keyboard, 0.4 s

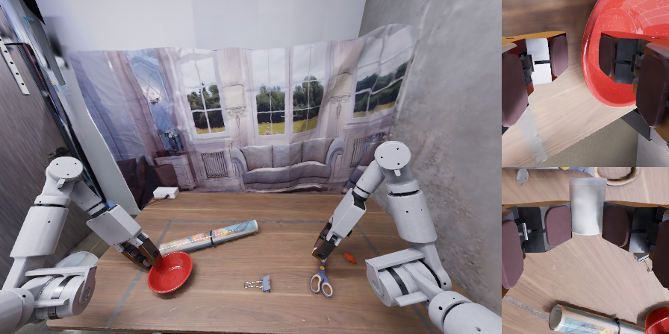R 264 615 444, -33 94 -4, -49 -21 -84, 23. L -385 665 426, 49 87 -10, 85 -50 -18, 41. Base. Camera 717, 0 46 89, 100 0 0

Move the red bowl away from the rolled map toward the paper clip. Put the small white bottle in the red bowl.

R> x1 L> d2 f4 s1
